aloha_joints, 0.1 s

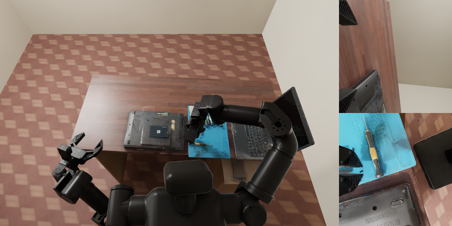R joints 55 -148 -55 -108 -18 -6 66, 408 -84 38, 0 0 -100, 36 93 0, 11. L joints -2 8 58 -138 -11 54 -89, 378 438 122, 90 -36 -25, -38 -93 -1, 103. Camera -91 44 1098, 52 0 -85, -1 -100 -1
[-0.040, 0.141, 1.013, -2.411, -0.197, 0.940, -1.560, 1.00, 0.958, -2.578, -0.952, -1.880, -0.316, -0.098, 1.159, 0.11]

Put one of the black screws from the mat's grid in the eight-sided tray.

[-0.040, 0.141, 1.013, -2.411, -0.197, 0.940, -1.560, 1.00, 0.971, -2.584, -0.946, -1.876, -0.306, -0.095, 1.149, 0.10]
